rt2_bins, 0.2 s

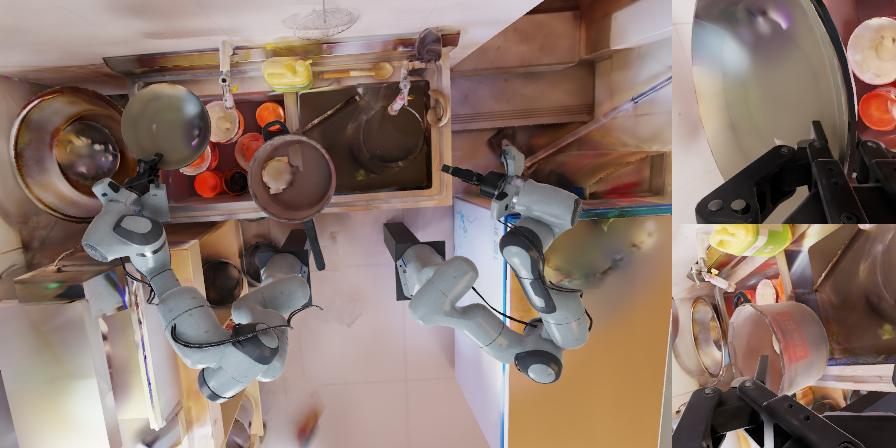R 377 -285 384, 31 70 -64, -23 -60 -77, 88. L 462 558 348, 62 -21 -76, -70 28 -65, 17. Camera 453 31 1525, -18 1 -98, -7 -100 0

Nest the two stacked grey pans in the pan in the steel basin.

0 128 128 128 128 128 128 0 118 167 107 133 141 159 254
